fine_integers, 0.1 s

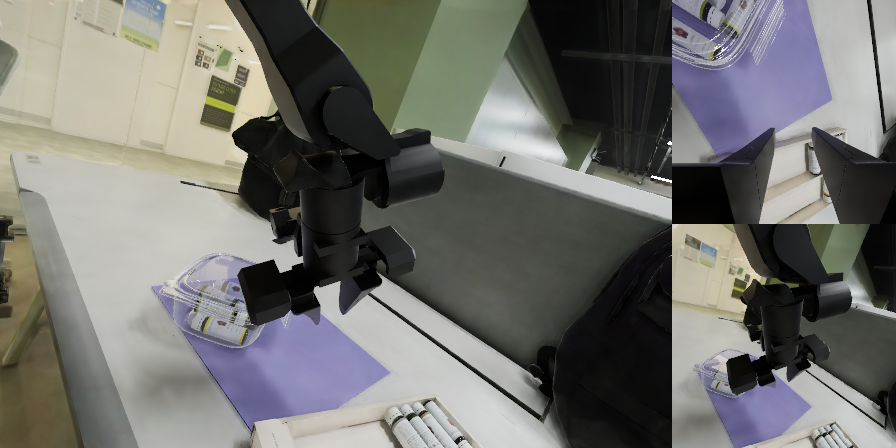R 433 -121 129, 50 7 -87, 83 -32 45, 32. Camera 129 -321 318, 77 60 -23, 64 -69 34
43337,-12130,12921,22694,16657,6636,3223

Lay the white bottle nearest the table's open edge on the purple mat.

45548,-18224,11221,22113,16182,5474,3236
